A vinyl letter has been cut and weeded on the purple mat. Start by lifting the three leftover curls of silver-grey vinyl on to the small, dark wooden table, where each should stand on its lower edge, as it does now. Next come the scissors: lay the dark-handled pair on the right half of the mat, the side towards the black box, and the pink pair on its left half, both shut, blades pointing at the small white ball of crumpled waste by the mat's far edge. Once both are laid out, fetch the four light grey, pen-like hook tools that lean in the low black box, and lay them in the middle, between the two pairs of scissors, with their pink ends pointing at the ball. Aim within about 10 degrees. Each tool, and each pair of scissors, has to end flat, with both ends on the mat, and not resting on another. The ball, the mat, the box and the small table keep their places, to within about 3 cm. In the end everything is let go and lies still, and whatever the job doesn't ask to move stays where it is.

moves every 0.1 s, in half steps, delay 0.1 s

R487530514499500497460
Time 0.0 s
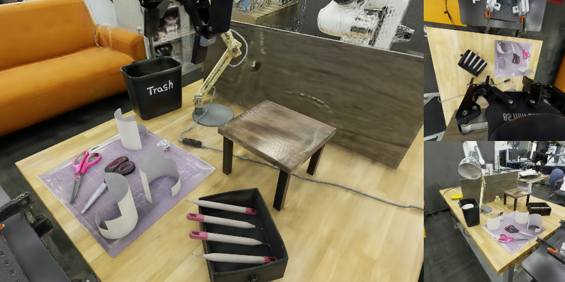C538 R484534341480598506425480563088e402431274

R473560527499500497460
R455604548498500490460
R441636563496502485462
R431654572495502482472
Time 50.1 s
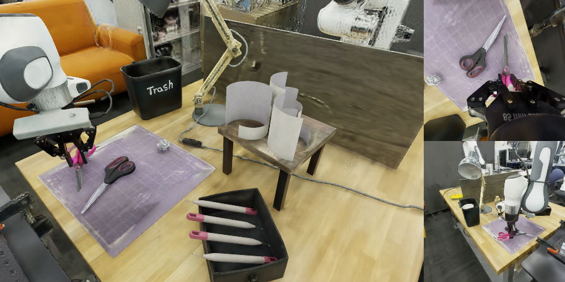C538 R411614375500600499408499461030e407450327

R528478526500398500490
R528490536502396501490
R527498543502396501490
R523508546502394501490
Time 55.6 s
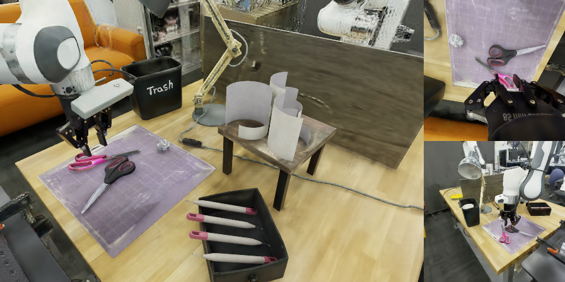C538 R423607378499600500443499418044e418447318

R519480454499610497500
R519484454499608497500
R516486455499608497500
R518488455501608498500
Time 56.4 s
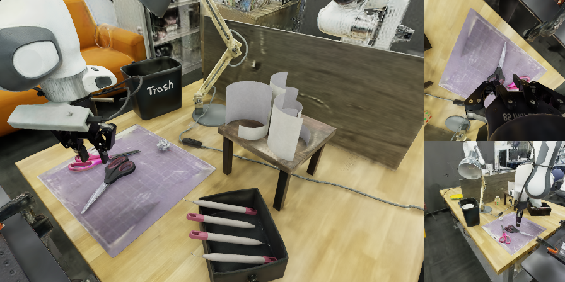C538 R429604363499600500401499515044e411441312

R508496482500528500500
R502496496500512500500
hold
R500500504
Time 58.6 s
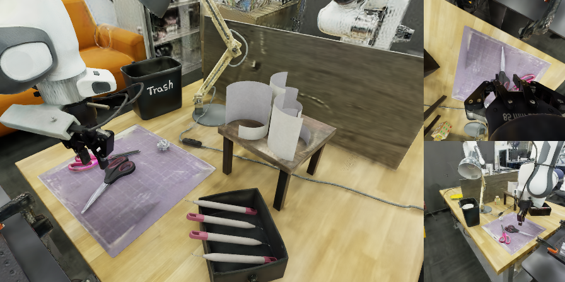C538 R430603359499600500405500532044e410440311

R499532502
R500556504
R500566504
R503572508
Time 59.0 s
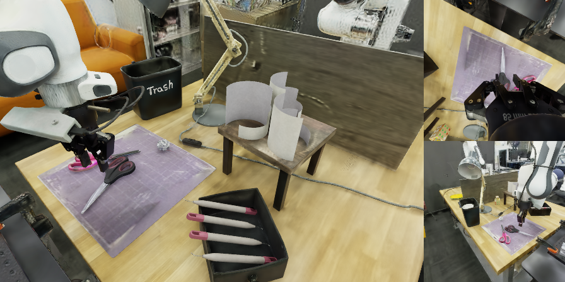C538 R430606359499600498405499532044e411442313

R502568510
R502560510
R501552512505498498500
R501542512505498498500
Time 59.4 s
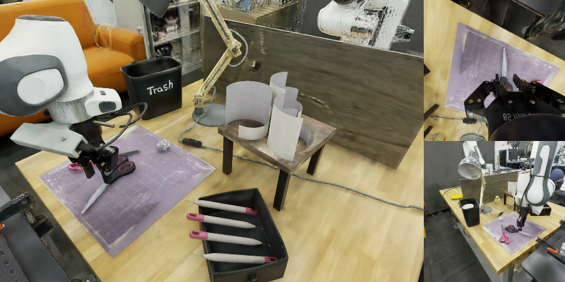C538 R430614358499600497405500532044e414448321

R502534510505498498500
R502530510505498498500
R502528510505498498500
R500526509505498498500
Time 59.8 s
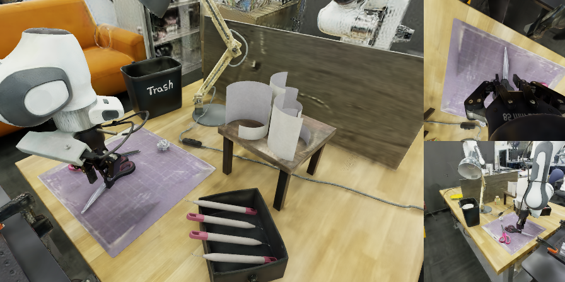C538 R430619359499600497405500532044e416451325

R500524509505498498500
R501518507505498498500
R501512507505498498500
R501508507505498498500
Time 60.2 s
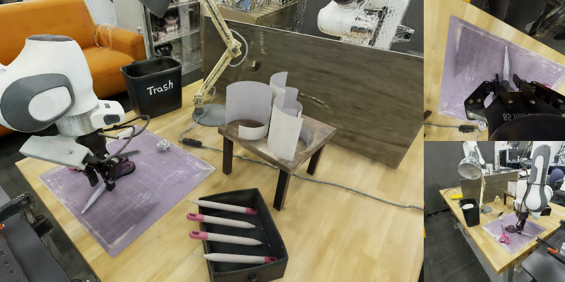C538 R430621359499600497405500532044e417454328

R501506507507498499500
R501504507507498499500
R501506507505498498500
R499506502
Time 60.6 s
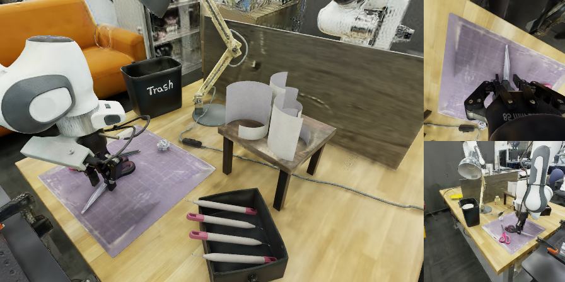C538 R431622360499600498405500532044e417454328

R498504499
hold
hold
hold
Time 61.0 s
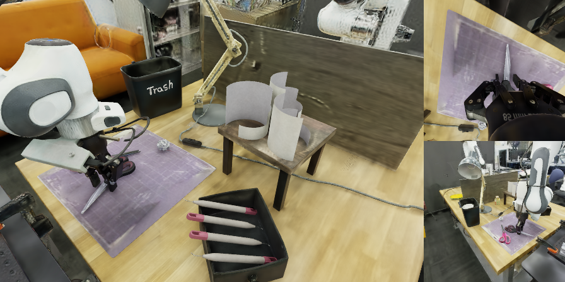C538 R431623360500600499405500531044e417455329

R498496499
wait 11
R500498500500502500460
R500500500500502500460
R500500500500500500460
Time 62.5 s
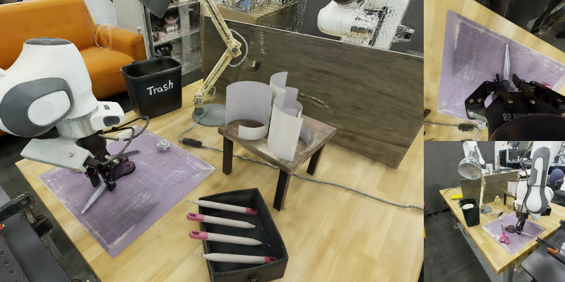C538 R431622360500600499405500531036e417455329

R500502500500500500470
R500502500500500500480
R500502500500500500482
R500502500500500500482
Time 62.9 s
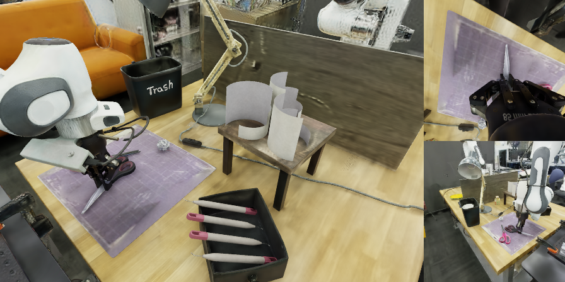C538 R431622360500600499405500531017e417454328

R500478500500500500482
R500456500
R506436501500526500490
R513424501500552500490
R519430502499580502490
R521442503499596502490
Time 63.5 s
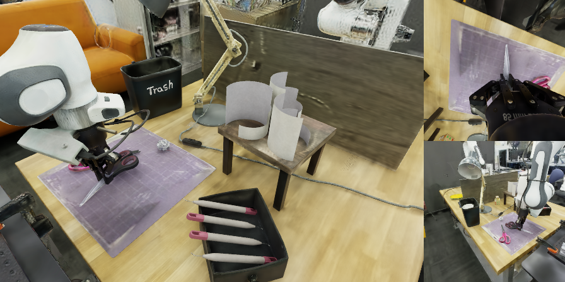C538 R433616360500600501411500545017e415450324

R523458503497604503490
R526472505497608503490
R530482507497610501490
R536488514497610501490
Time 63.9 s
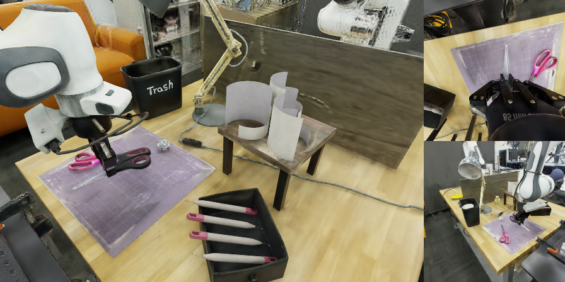C538 R438609360500600501451499587017e411445319

R538492519497612501490
R539496522498612504490
R540502524498612504490
R542508523498612504490
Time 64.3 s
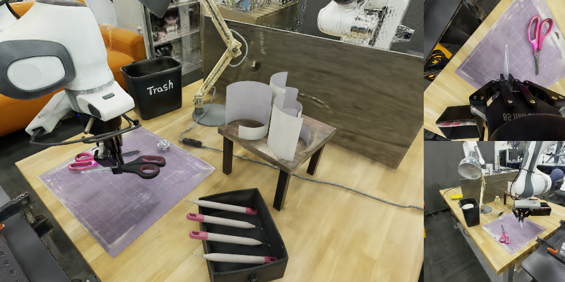C538 R443607361500600501499499600017e409445319

R545514522497612501490
R545520522496610500490
R545524522496610500490
R544528524496610500490
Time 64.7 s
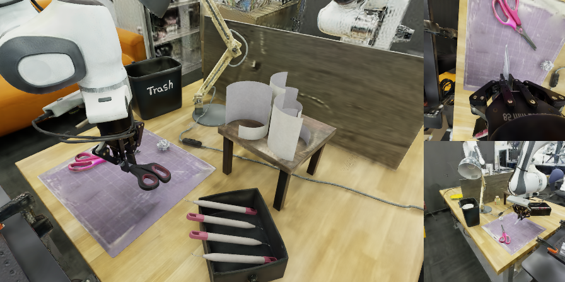C538 R449607362500600502553498585017e407446322

R546530525497612501490
R547532523497612501490
R548536524497610501490
R548542524496610500490
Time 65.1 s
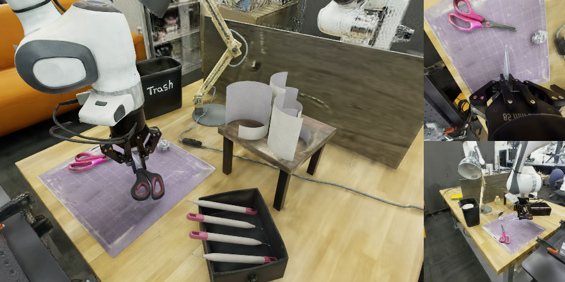C538 R455610363500600502590499543017e406450327

R541556525496586500490
R533570524496562500490
R524568520496536500490
R516560518496520500490
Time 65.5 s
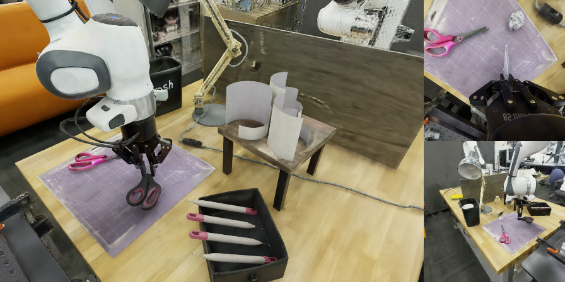C538 R459616364501600502600499503017e406456333

R512542518497510501490
R511526520500506500490
R511514520
R511510520
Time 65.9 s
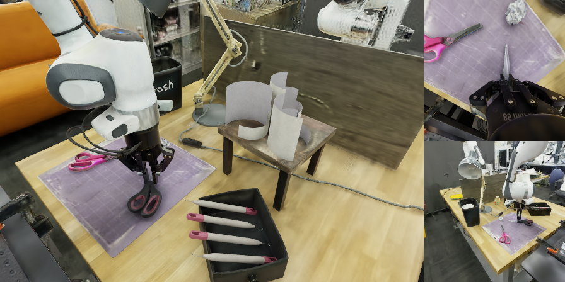C538 R460621364500600500600500498017e407460337

R512508518
R511508516
R508508512
R505508509
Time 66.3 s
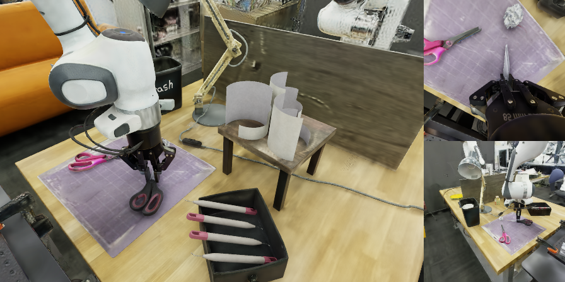C538 R461621365501600501600499497017e408461337

R500506504
R499504502
hold
hold
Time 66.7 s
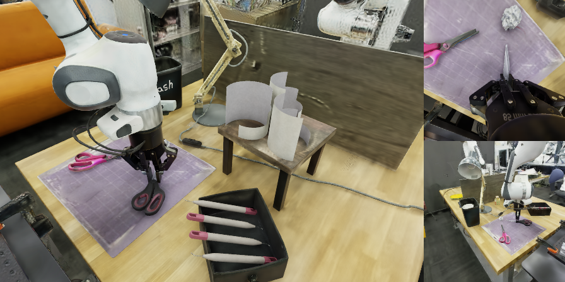C538 R461622366501600500600499497017e408462338

hold
R498498499499500502514
R498498499499500502514
R498498499499500502514
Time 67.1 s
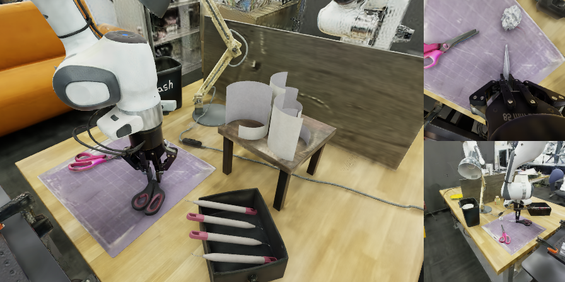C538 R461622366501600500600499496021e408462338

R501496498500500500506
R502496496
R502496496
R502472496
R501450498
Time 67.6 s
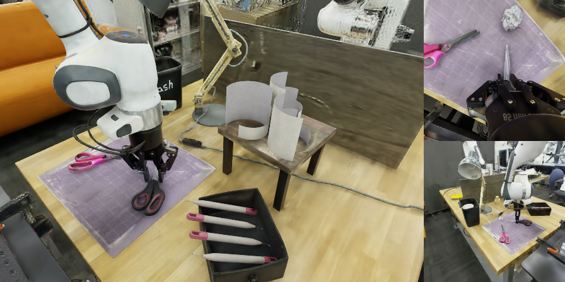C538 R461622367500600500600500496032e408462338

R505410489502480501500
R505374478505460502500
R516364455509432504500
R523366434515412507500
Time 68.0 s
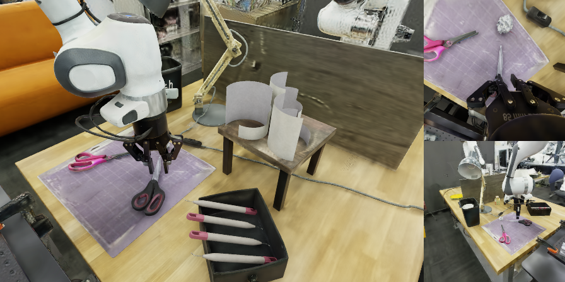C538 R466612366502600500600498507032e406456333

R538388410515398511500
R548408397516394514500
R560432391516390514500
R566450391514388513500
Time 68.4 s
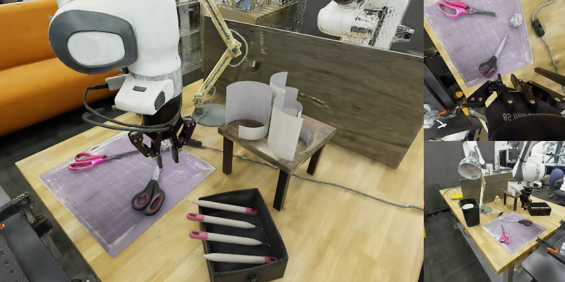C538 R475598354496600505585500553032e412444317

R569466395512388512500
R572480398512388512500
R577492405510386513500
R584500406507386514500
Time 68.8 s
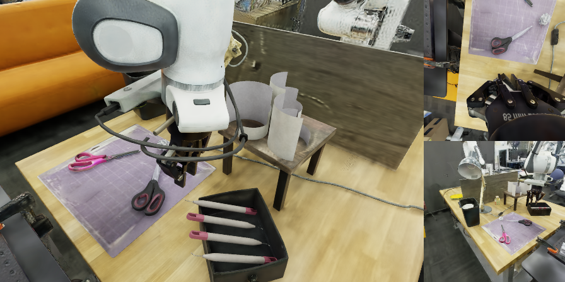C538 R486592336486599507545501589032e421441307

R586512409503396512500
R588524415500404511500
R575530430499430508500
R564532445498452505500
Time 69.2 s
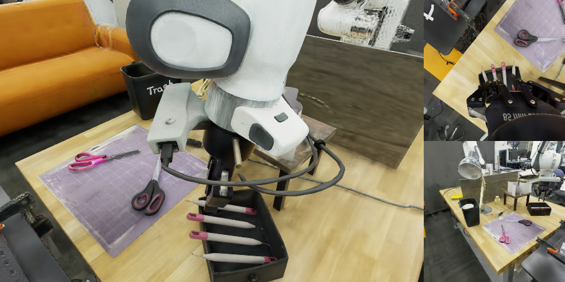C538 R498591321478598501498499600032e429444305

R541528472497470503500
R524520491497480503500
R511512505499486502500
R505508509499490502500
